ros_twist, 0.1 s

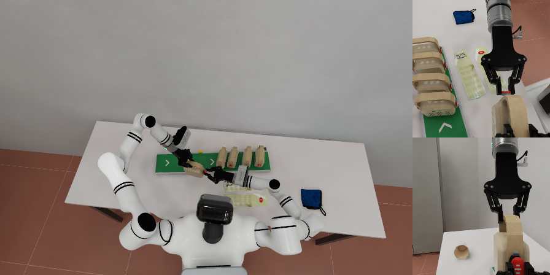R 316 24 269, 31 93 -21, 95 -32 -1, 17. L 342 105 319, -18 -50 -85, -95 32 2, 22. Camera -120 2 1398, 49 2 -87, 1 -100 -2

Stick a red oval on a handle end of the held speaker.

right_twist: {linear: {x: -0.001, y: 0.006, z: -0.002}, angular: {x: 0.00, y: 0.00, z: 0.00}}
right_gripper: {position: 0.010}
left_twist: {linear: {x: 0.000, y: 0.000, z: 0.000}, angular: {x: 0.00, y: 0.00, z: 0.00}}
left_gripper: {position: 0.000}
